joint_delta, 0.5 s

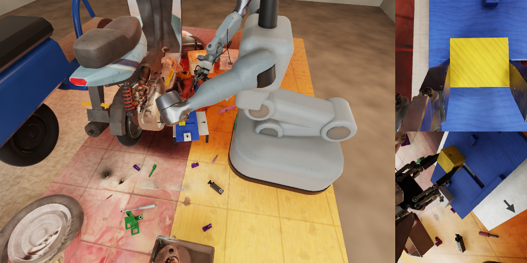R joints -150 -15 69 111 151 -20 1, 327 -168 273, 18 68 -71, -41 -61 -68, 101. L joints -9 -57 96 -93 -69 17 -4, 397 5 139, 18 -48 -86, -94 -34 -1, 43. Camera 63 880 1126, 16 -63 -76, -97 -25 0

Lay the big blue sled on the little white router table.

L507495502509502495503457
